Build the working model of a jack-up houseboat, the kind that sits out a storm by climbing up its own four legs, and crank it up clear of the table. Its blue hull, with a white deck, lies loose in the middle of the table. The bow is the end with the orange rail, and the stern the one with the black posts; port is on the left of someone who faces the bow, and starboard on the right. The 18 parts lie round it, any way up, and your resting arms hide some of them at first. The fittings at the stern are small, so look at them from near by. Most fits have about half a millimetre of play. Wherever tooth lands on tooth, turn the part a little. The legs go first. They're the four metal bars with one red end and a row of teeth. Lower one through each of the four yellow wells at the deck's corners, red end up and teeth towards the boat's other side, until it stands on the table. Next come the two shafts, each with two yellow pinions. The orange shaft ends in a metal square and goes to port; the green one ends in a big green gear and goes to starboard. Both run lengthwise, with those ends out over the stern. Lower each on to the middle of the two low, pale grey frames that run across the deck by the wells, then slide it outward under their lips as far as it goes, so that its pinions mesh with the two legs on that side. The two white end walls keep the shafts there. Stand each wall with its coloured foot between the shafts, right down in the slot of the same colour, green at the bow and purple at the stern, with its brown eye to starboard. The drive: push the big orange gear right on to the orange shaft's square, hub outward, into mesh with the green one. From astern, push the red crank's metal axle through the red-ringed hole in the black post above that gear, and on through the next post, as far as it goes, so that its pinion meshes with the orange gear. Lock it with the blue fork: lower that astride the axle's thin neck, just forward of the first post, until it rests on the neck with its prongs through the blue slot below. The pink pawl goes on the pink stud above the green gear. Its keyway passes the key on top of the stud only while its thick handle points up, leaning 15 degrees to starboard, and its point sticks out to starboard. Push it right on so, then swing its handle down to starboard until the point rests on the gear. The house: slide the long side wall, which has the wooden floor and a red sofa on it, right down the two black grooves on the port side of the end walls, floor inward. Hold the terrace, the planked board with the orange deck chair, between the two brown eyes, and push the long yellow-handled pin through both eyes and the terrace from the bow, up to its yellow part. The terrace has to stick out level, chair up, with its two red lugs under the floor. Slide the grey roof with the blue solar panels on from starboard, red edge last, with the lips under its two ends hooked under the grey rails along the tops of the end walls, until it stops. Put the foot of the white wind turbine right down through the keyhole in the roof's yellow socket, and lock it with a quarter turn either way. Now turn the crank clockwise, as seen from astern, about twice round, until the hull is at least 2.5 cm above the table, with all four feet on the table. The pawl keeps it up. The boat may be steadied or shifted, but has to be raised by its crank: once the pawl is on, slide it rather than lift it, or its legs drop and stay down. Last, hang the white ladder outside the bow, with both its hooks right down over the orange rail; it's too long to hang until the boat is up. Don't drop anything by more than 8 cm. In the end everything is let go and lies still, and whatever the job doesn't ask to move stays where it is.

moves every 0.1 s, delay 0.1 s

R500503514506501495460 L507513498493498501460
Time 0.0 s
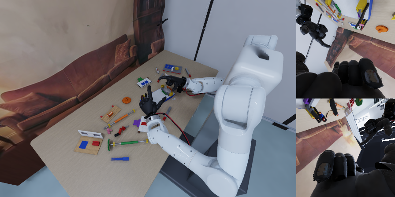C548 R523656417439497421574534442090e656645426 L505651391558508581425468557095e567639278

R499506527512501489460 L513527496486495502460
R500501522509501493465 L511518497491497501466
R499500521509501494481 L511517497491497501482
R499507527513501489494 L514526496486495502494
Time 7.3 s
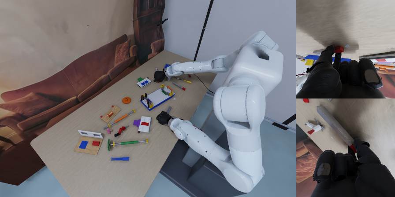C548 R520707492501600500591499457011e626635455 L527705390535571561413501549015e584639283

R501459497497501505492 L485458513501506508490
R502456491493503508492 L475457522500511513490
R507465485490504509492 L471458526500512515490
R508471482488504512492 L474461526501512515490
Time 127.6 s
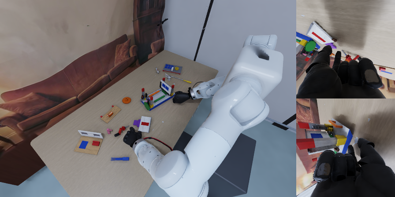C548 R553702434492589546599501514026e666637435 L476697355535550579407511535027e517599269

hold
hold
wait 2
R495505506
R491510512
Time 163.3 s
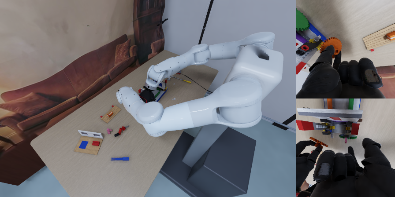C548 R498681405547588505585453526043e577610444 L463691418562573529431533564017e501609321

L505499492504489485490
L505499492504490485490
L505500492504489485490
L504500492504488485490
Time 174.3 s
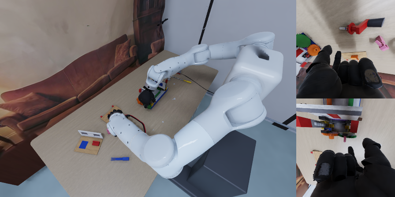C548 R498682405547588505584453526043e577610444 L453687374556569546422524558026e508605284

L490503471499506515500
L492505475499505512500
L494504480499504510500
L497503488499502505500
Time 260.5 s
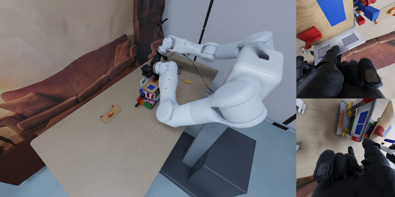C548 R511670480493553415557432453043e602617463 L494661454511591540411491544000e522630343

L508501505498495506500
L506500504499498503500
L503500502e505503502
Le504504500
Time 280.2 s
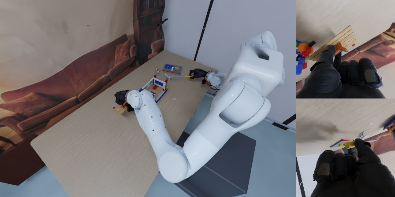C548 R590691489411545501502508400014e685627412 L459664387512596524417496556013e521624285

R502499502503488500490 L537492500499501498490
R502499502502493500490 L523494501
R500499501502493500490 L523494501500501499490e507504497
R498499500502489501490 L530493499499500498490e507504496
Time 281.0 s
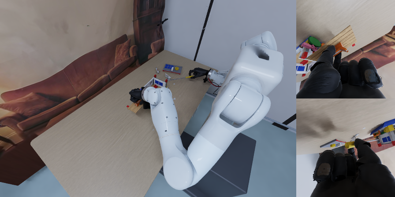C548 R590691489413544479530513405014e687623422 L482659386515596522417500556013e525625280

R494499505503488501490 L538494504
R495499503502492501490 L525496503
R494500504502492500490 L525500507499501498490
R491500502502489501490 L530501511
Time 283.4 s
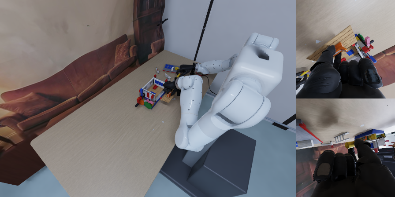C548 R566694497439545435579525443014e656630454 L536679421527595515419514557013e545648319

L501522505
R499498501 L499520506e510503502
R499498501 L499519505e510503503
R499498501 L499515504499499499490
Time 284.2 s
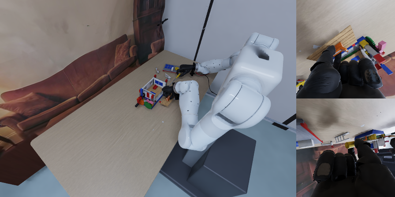C548 R565694497439546435579526444014e656628456 L535689423528595513419516556013e548649320

L493500506
L494500506
L493500506
Re500494506 L494499505
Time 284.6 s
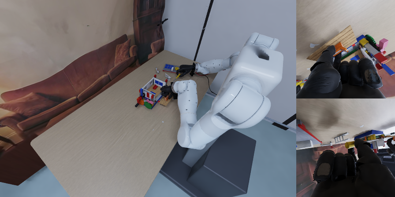C548 R565694497439545435579525444014e655628456 L533690425528595513419516556013e547648322

Re500494506 L497499503
R501501499 L499499502
L500499502
L500499502
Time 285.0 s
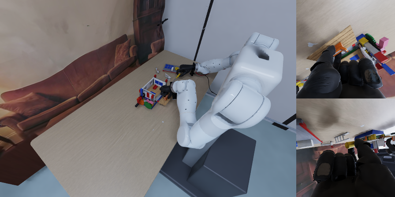C548 R565694497439546435579526444014e655627458 L532690426528595513419516556013e547648322

L500499502
hold
hold
hold
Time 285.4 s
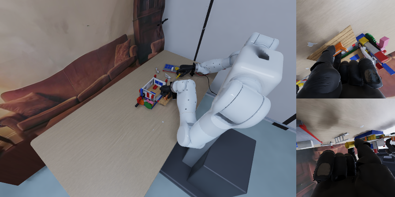C548 R565694497439545435579525444014e656626458 L532690426528595513419516556013e547648323

hold
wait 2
R498500500 L497499502500503500490
R496500500501499499490 L494499504500505499490
R495501500 L490499503500503499490
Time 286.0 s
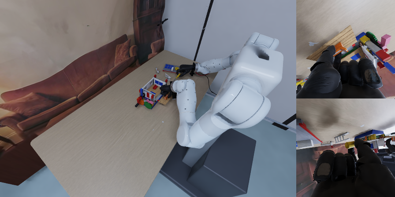C548 R565694497439546435579526444014e655626458 L532690427529595513421516559013e546648323

R495501500 L491500503
R498502500 L493500501
R499503498 L495500500
R500503498 L495500501500499500490
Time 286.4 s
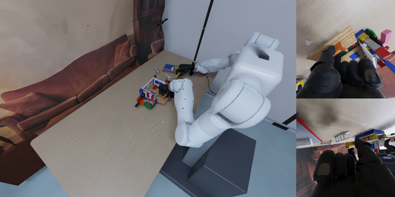C548 R564693498439546435579526444014e654626458 L529689428530595512422517560013e545648324

R500502498 L495501501500497500490
R500502499e499496504 L496501502501496501490
R500502499e499495505 L496500503502497503490
L497502503502498504490
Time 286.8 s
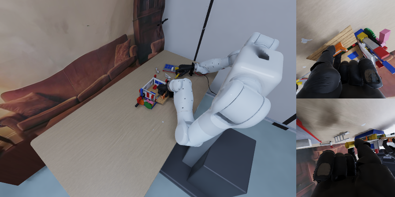C548 R563694497440546435579525445014e654626459 L527689429528595514420515558013e545647324

L499503503502499504490
L500503501
L501502499
L501502499
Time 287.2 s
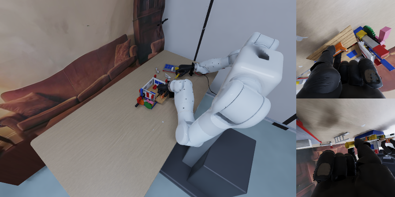C548 R563694497440546435579525445014e654626459 L525690430523596517418510557013e545648324

L502502499
L501501499
L501501499
hold
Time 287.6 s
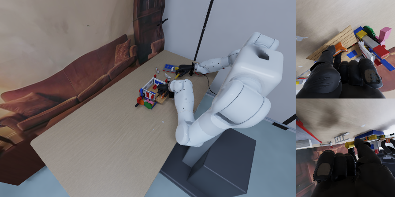C548 R563694497440546435579525445014e654625460 L526690430523596517418510557013e545648324

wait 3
R500499499
R499499498
R499500496
R499501495
R498501496
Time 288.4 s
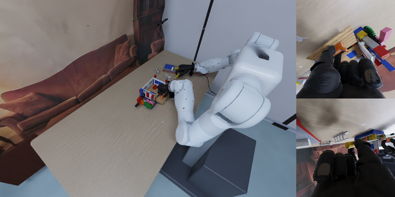C548 R563693497440546435579526445014e654625460 L526690430524596517418510557013e545648324

R498501496
R498500496
R498501495
R498501495
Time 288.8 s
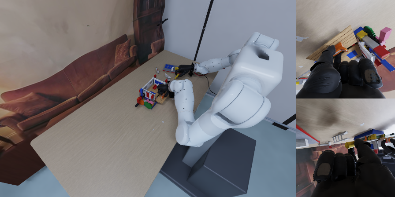C548 R562693495440546435579526445014e655625459 L526690430524596517418510557013e545648324

R498501494
R497500495
R497500495e500496503
R499501496e500497503
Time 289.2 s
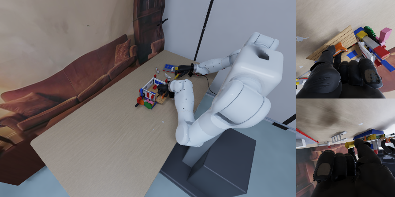C548 R561694494439546436579525444014e656625459 L526690430524596517418510557013e545648324

R499501496
R499501497
R499500497
R499500497
R499501497
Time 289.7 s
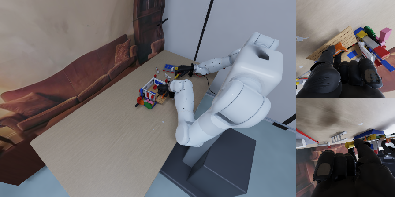C548 R561693494439547436579526444013e656624460 L526690430524596517418510557013e545648324

R500501498
R500501498
R500501498
hold
R497500495 L500500500
R495501491 L501500500
R495501490499501501490
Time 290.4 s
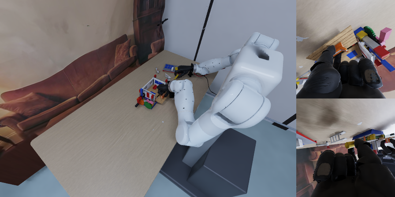C548 R560693492440547435579526445013e656624460 L526690430524596517418510557013e546648324

R495501490 L501500499
R493500488
R490500486
R489499485
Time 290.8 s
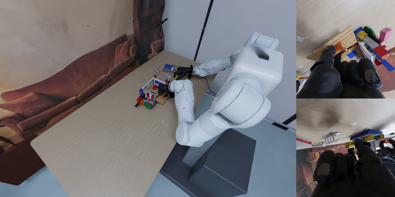C548 R556694486439546435579525444013e657625459 L526690430524596517418510557013e546648324

R489499485
R489499485
R488499485
R488499484
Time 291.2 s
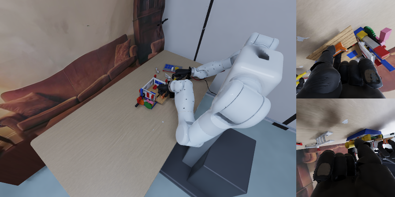C548 R552694480439546435579526444013e658625458 L526690430524596517418510557013e546648324

R488499484
R489499485
R489500485
R489500485
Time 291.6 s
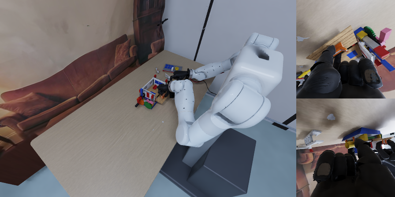C548 R547694473439546435579526444013e658627456 L526690430524596517418510557013e546648324

R490500486
R493500491
R495500493
R496500494
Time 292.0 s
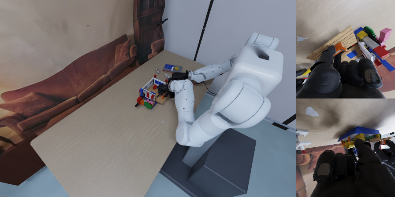C548 R543694467439545435579526444013e657628455 L526690430524596517418510557013e546648324

R496500495
R497501497
R497501497
R497500496
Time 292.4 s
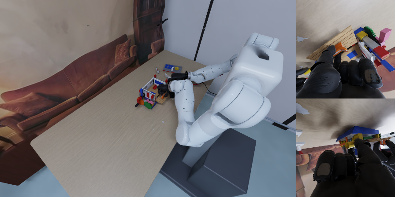C548 R542694465439545435579526444013e657629455 L526690430524596517418510557013e546648324

R496500495
R498500497
hold
hold
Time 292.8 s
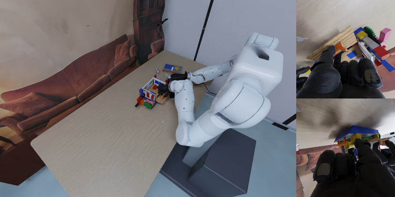C548 R541694464439545435579526444013e657629454 L526690430524596517418510557013e546648324

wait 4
R499501500 L500501500500499499490
R498501498
R497500497
R497500497
R497500496
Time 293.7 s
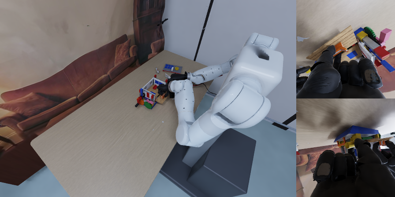C548 R540694463439545435579526444013e657630454 L526690430524596517418510556013e546648324

R497500496
R497500496
R497500496
R497500495
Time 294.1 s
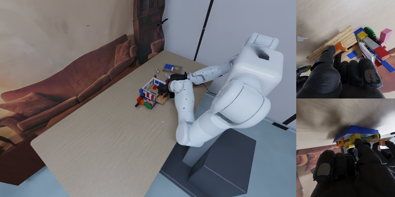C548 R539694462439546435579526444013e656630454 L526690430524596517418511556013e546648324

R496500494
R497500495
R498500496
R498500497
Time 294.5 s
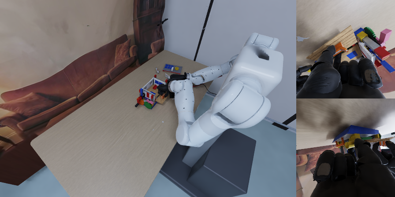C548 R539694462438546436578526443013e656630453 L526690430524596517418511556013e546648324

R498500497
R499500496
R499500496
R499500497
R499500497
R499500497
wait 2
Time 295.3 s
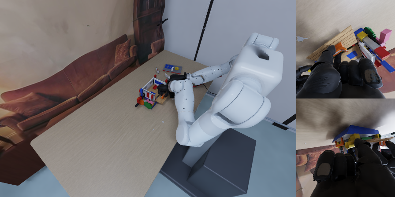C548 R539694461439546436578526443013e656631453 L526690430524596517418511556013e546648324

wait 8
R500500499 L500500500500500500514
L500500500500500500513
L500500500500500500510
hold
R500500500500500500514
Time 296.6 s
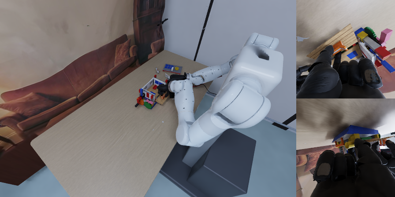C548 R538694461439546435578526444013e656631453 L526690430524596517418511556020e546648324

R500500500500500500512
R500500500500500500509
R501499505
R501499505
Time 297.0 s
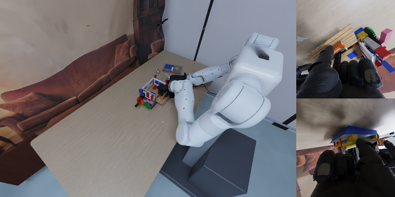C548 R538694459439545435579525444020e656631453 L526690430524596517418511556020e546648324

R501500504
R501500504
R500500503
hold
hold
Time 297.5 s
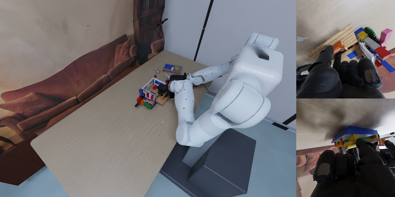C548 R538694460439545435579525444020e656630453 L526690430524596517418511556020e546648324

hold
R502491502500500500507 L503489500500500500505
R504483504500500500507 L506477500500500500505
R507477506 L499470500505504498506
R509475506 L492469497510506495505
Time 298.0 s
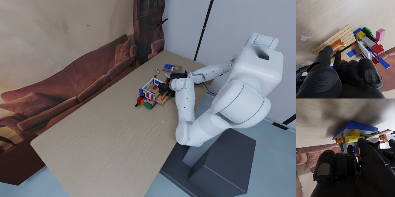C548 R539689462439545435578526444025e658628455 L528685430526595518419512557024e545648323

R510483518504499497505 L482476491511505494500
R510493528508498493505 L483483490511506494500
R508497528508499493500 L484489491508505495500
R506499529509499494500 L483490491508505495500
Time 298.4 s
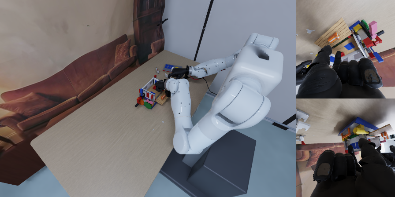C548 R544684471442553438581524446029e662621459 L523676427537589528426509566027e541646313

R506504531511498492500 L483489491511506494500
R506504528510498492500 L482492490509504495500
R505503528510498492500 L483493490508504495500
R507505531511498491500 L483492491510506494500
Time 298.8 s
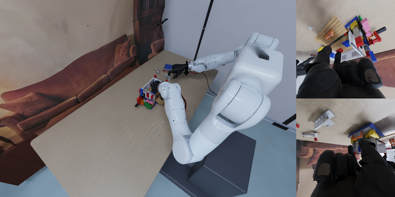C548 R546685482450567445584523451029e661617463 L518672424547580537433506574027e539644304

R506504529509499492500 L483496491508505495500
R506504529509499492500 L482497491508505495500
R506506531511498491500 L483496491510506494500
R506504529509499493500 L481498490507504495500
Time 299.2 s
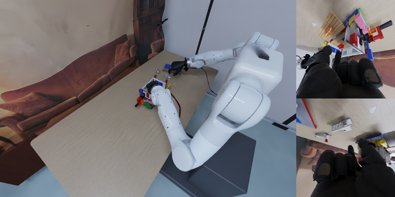C548 R549687497462582457588519457029e659614466 L512668421559568543442499581027e537642298

R506504528509499493500 L483499490507504495500
R507506531511498490500 L483497491510506494500
R505504528509499492500 L482499491508504495500
R504503528509499493500 L482501491508504495500
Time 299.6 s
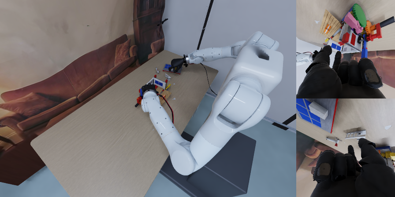C548 R552688509472591469591515461029e655613468 L506667417568558546448493585027e535640295

R506507530510498491500 L483499492510506493500
R504505527509498493500 L482502492508504494500
R504504527509499493500 L481502492508504495500
R505505527509499492500 L483502492509506494500
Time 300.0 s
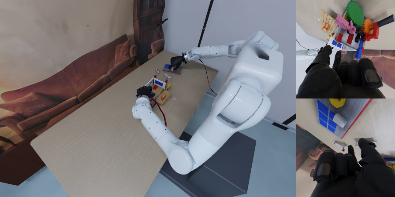C548 R554690520482596480593510465029e652613469 L502667415576546546454486588027e533639296

R504504526509499492500 L483503493508504495500
R501503514505499495500 L489502497504502497500
R501503510503499497500 L495501500
R502504512504499496500 L498499501
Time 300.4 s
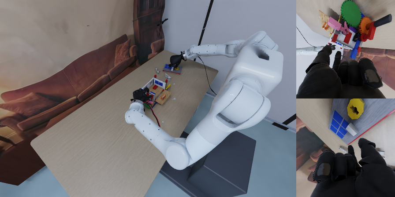C548 R556691529491599490594505467029e647614470 L497667412581537546458481589027e530638300

R502503512504499496500 Le493494495
R500503509503499497500 Le492493494
R500503507503499498500
R500502505503499498500
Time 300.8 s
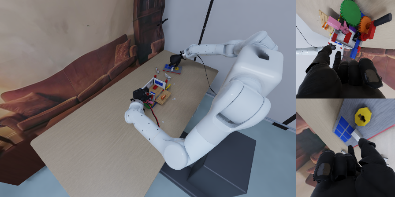C548 R557692534496600496595502468029e645614471 L497667413581537545459481589027e528637299

R500502505502500498500
R500502506502500498500
R501503506502499498500 Le493493494
R500502503 Le492493494
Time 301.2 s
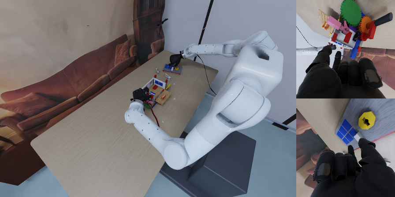C548 R558693537499600500595501468029e643614471 L497667413581537546458481589027e527637299

hold
R498501498
R499502498
R499502498
hold
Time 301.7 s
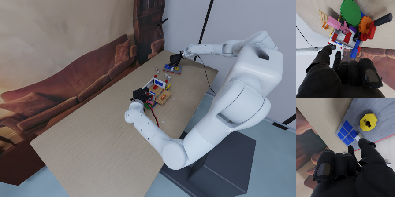C548 R558693537499600500595501468029e642614471 L497667413581537545459481589027e526636298

hold
hold
hold
R500508499501500499500
R500515499
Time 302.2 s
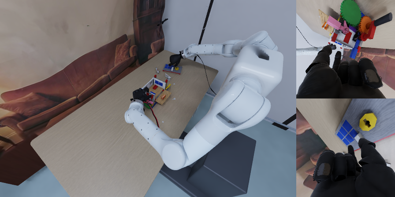C548 R557694537500600500595500469029e642614471 L497667413581537546459481589027e526635298

R499514498
R501511500
R500509501
R500509501
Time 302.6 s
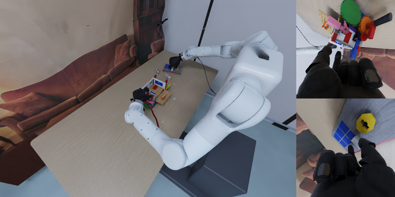C548 R557700536500600500595500469029e639616470 L497667413581537546459481589027e526635298

R500506501
R501505501
R500506501
R500507500
